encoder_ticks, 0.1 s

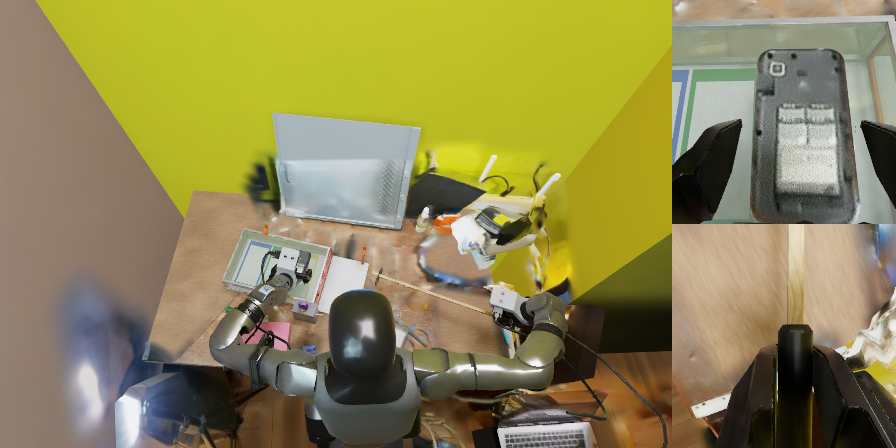R joints 20 -95 2 27 41 -20 69, 159 -373 111, 15 31 -94, 90 -44 0, 18. L joints -46 74 -48 -11 -87 30 24, 338 169 76, 68 -22 -70, -31 -95 1, 75. Camera -143 41 1156, 50 1 -87, -3 -100 -2
2280,972,2070,2354,2511,1820,2830,18,1526,2887,1500,1928,1056,2393,2320,75

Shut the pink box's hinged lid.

2280,972,2070,2354,2511,1820,2830,0,1526,2887,1501,1929,1056,2394,2320,76
